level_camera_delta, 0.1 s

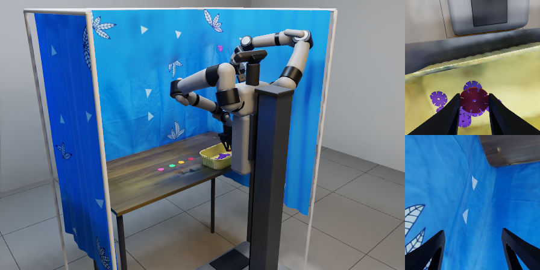R 174 386 2001, 0 78 63, -92 24 -30, 59. L 148 740 1805, 7 99 -9, -83 1 -55, 30. Camera 824, 0 34 94, 100 0 0

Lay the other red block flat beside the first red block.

R500500500500500500501 L497484501500499502494
